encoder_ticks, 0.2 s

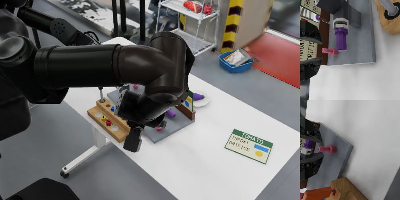R joints 65 -126 -15 -126 82 16 32, 417 -214 79, 59 24 -77, -38 93 0, 33. L joints -63 51 -87 -108 -80 -17 -40, 519 88 97, 61 -31 -73, 30 94 -15, 32. Camera -183 -805 890, 53 56 -64, 73 -69 1
2791,618,1874,618,2976,2227,2414,33,1331,2624,1063,824,1140,1851,1596,32

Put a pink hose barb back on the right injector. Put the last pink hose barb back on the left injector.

2791,618,1874,620,2975,2227,2414,32,1312,2594,1052,850,1123,1816,1585,32
